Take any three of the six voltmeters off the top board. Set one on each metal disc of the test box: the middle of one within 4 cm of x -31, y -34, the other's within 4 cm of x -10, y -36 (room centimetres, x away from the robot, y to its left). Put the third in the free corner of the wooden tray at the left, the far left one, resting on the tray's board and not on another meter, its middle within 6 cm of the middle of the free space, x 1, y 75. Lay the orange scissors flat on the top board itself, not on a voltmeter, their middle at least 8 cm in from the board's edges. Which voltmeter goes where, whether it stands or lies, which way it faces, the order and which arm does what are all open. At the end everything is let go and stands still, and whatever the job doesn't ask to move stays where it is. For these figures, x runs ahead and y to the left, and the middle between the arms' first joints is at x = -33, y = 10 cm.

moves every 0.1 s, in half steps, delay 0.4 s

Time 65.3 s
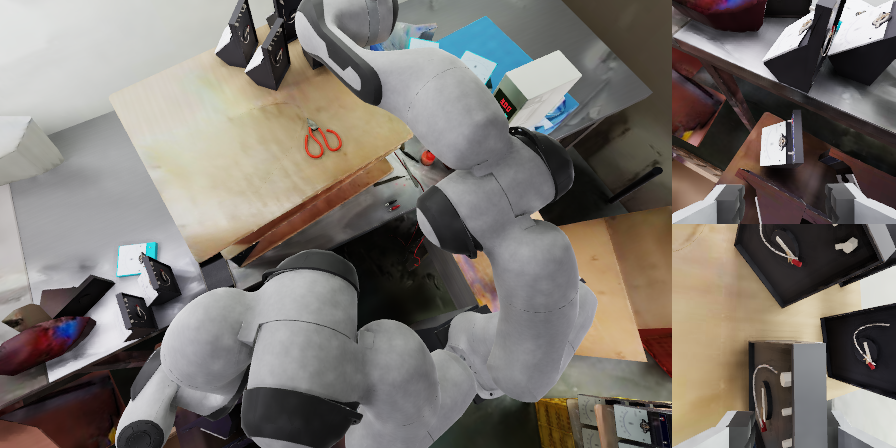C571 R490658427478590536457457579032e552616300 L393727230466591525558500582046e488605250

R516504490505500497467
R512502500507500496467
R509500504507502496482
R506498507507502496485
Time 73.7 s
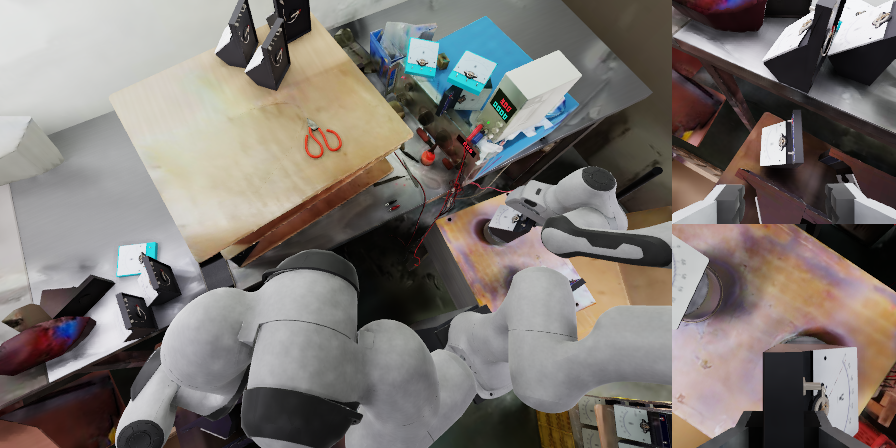C571 R642747337500600500416500555015e649611261 L393727230466591525558500582046e488605250

hold
hold
hold
R500502498
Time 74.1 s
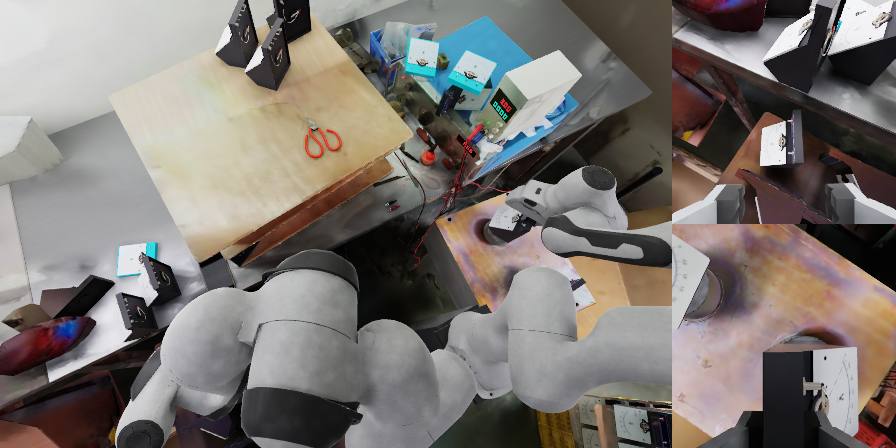C571 R642747337500600500416500555015e649611261 L393727230466591525558500582046e488605250

hold
R500504498
R500506498
R500508498
R500510498
R502510498500502500532
R502510498500502500532
R502508500498502500529
R502506500498502500508
R504494499
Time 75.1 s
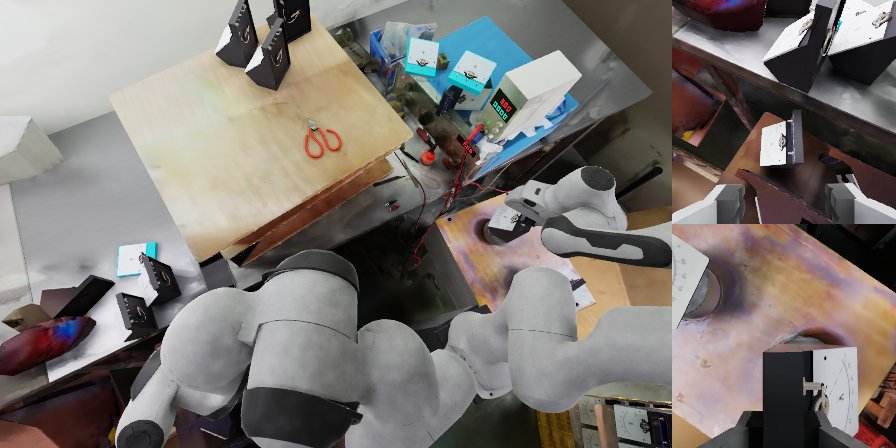C571 R642747337500600500416500554016e649612260 L393727230466591525558500582046e488605250

R504482499
R502458502
R502434500
R501406496
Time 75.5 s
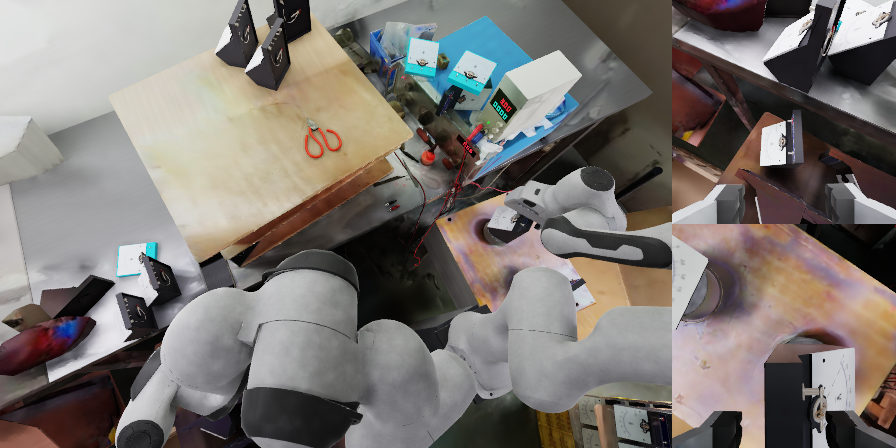C571 R642748337500600500416500554047e649612260 L393727230466591525558500582046e488605250

R500388490497496496500
R499378484495494495500
R496378480494494493500
R494398479492496493500e434462428
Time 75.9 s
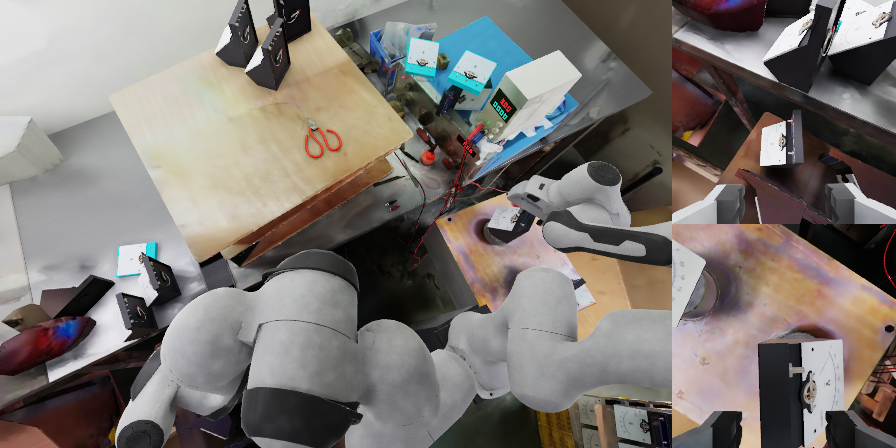C571 R642740340497600502418497557047e646609256 L393727230466591525558500582046e488605250

R492416481493496497500e459482433
R491442486
R488460490499496504500
R486478493499496506500
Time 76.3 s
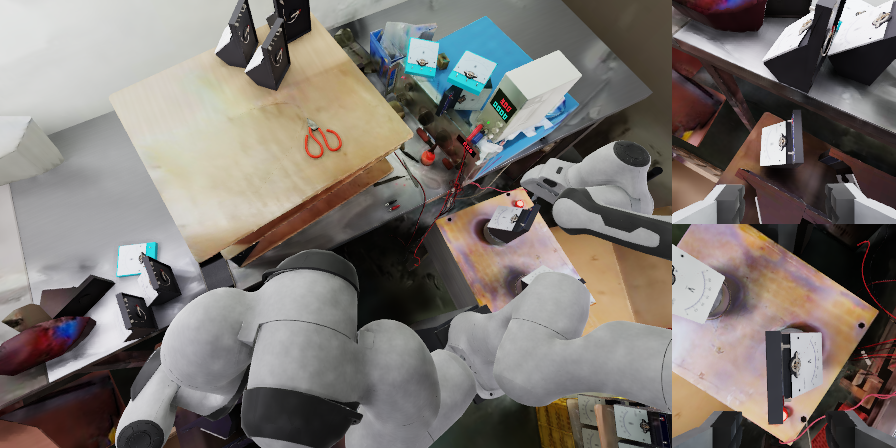C571 R642723341499600502417498556047e637602247 L393727230466591525558500582046e488605250

R487490495499496506500
R487500495499496506500
R489502494499496506500
R489504494499496504500
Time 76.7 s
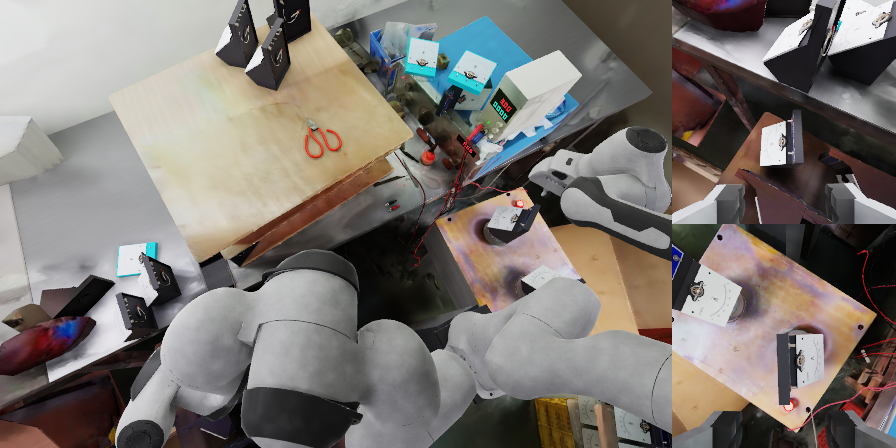C571 R643713340503600500417502556047e633600240 L393727230466591525558500582046e488605250

R489504494499496504500
R491504494
R493502495
R497502496
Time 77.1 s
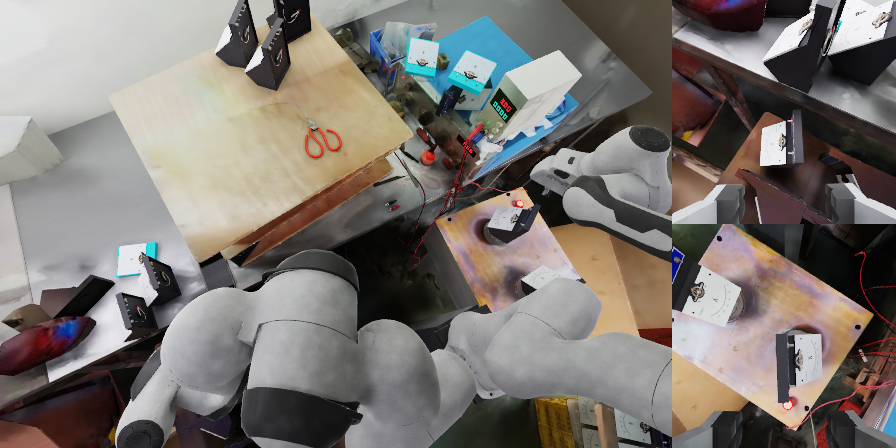C571 R642712340502600501417501556047e633601238 L393727230466591525558500582046e488605250

hold
hold
hold
hold
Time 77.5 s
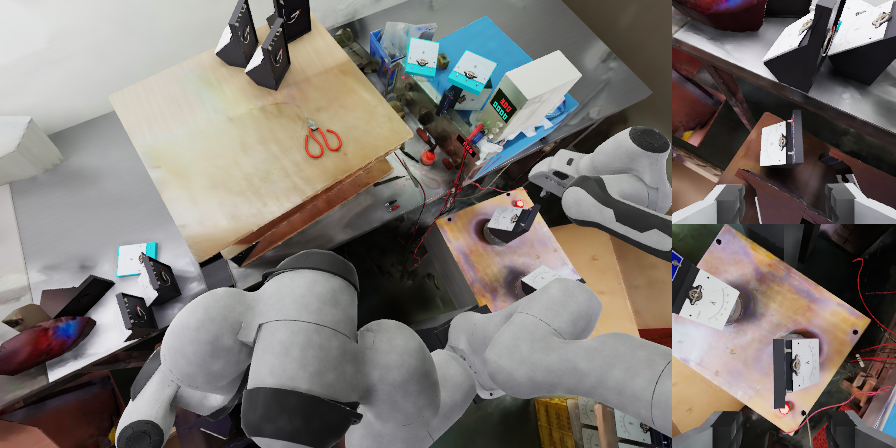C571 R641712339500600500417500555047e633601238 L393727230466591525558500582046e488605250

hold
hold
hold
hold
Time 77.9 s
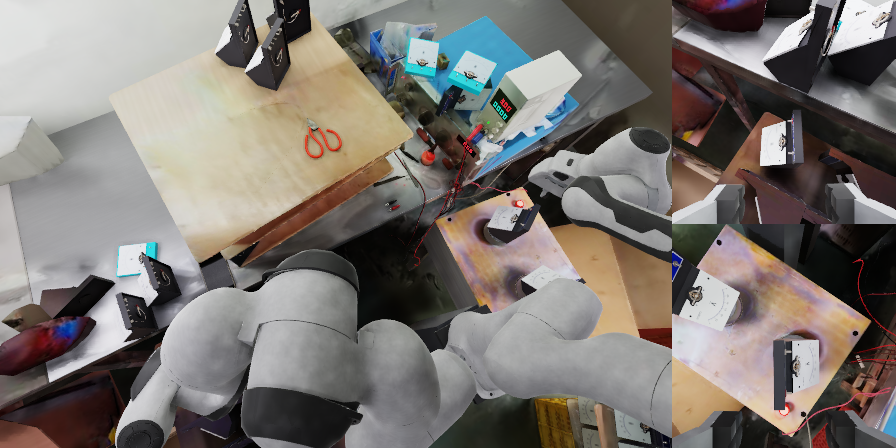C571 R641712339500600500416500555047e633601238 L393727230466591525558500582046e488605250

hold
hold
hold
hold
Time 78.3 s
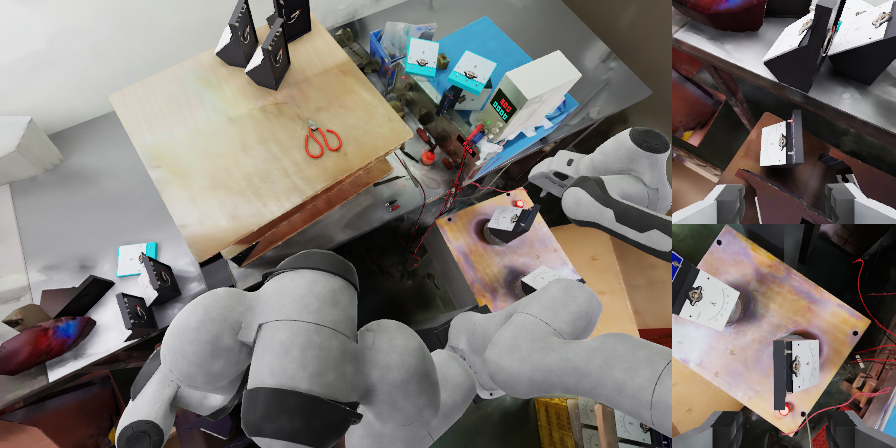C571 R641712339500600500416500555047e633601238 L393727230466591525558500582046e488605250

hold
hold
hold
hold
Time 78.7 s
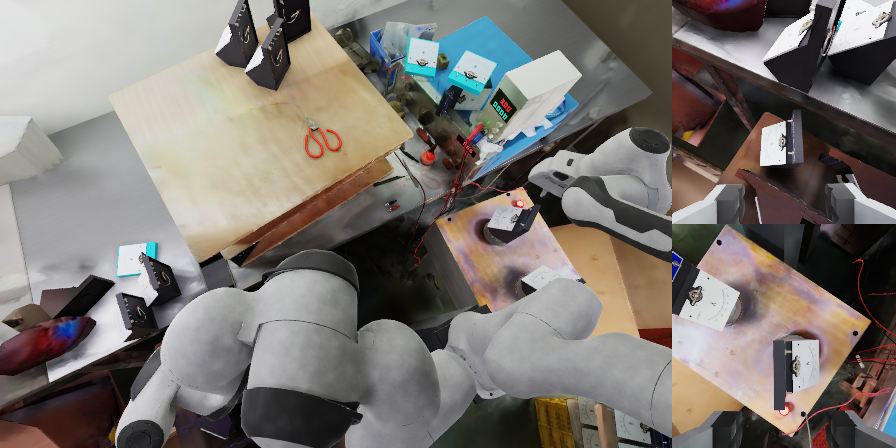C571 R641712339500600500416500555047e633601238 L393727230466591525558500582046e488605250

done
